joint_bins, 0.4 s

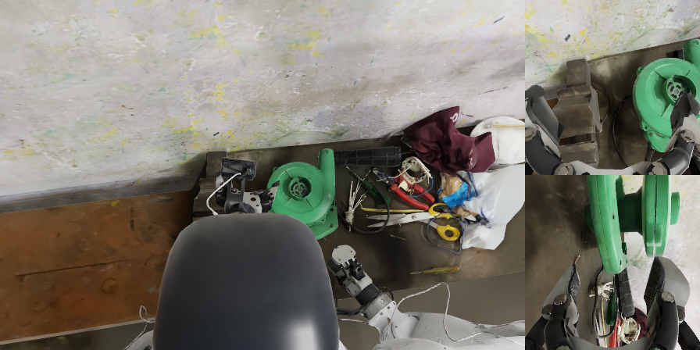R joints -65 -16 -4 -106 -131 54 19, 283 -218 92, 83 54 -14, 24 -12 96, 73. L joints 73 -96 -44 -120 114 28 -76, 431 -13 288, 86 -13 -50, -16 -99 -2, 120. Camera 56 -31 1208, 39 -2 -92, -6 -100 -1

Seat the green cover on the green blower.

128 137 125 119 152 134 108 178 134 122 124 128 132 120 132 255
